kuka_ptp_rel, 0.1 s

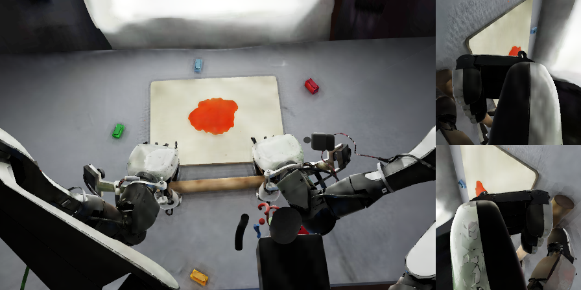R joints -46 -85 38 74 75 -124, 305 -28 14, 0 62 -79, -100 0 1, 25, tips 44 95 68, 44 45 74, 27 74 5, 42 71 -8, 54 69 -23. L joints 68 -60 36 -47 -65 92, 304 158 19, 1 -21 -98, 100 -2 1, 23, tips 4 -91 79, 2 -40 80, 20 -69 19, 39 -66 14, 58 -65 9. Camera -102 93 1013, 45 -3 -89, -7 -100 0

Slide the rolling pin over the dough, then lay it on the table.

R: PTP_REL {A1 0.02, A2 -0.03, A3 0.00, A4 0.02, A5 0.11, A6 -0.01}
R: GRIP(61.1)
R: SET_thumb({thumb_x -0.7, thumb_y 7.6, thumb_z 1.6})
R: SET_index({index_x -0.3, index_y -5.8, index_z 2.1})
L: PTP_REL {A1 0.20, A2 -0.23, A3 0.06, A4 -0.20, A5 -0.26, A6 -0.08}
L: GRIP(59.6)
L: SET_thumb({thumb_x -1.1, thumb_y -7.2, thumb_z 1.1})
L: SET_index({index_x -1.0, index_y 5.3, index_z 1.4})
